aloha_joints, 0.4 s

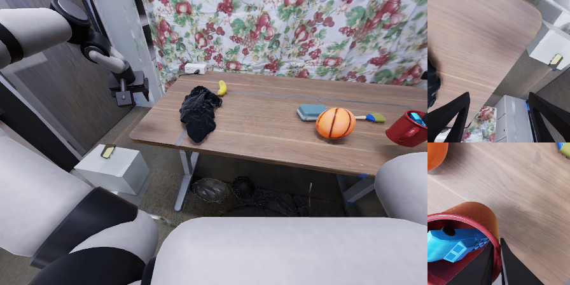R joints -3 114 11 -91 46 50 -73, 427 -577 142, 18 10 -98, 34 -94 -3, 7. L joints 38 141 60 -80 -6 -66 -45, 564 342 130, 29 6 -96, -23 97 -1, 68. Torso joints 559. Base. Camera 64 61 416, 70 0 -72, 0 -100 0
[0.658, 2.468, 1.052, -1.403, -0.112, -1.150, -0.782, 0.75, -0.060, 1.984, 0.190, -1.596, 0.796, 0.873, -1.273, 0.08, 0.559, 0.000, 0.000, 0.000]

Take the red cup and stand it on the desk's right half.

[0.719, 2.634, 0.938, -1.135, -0.077, -1.231, -0.687, 0.76, 0.270, 2.035, 0.464, -1.355, 0.789, 0.782, -1.355, 0.00, 0.559, 0.000, 0.000, 0.000]
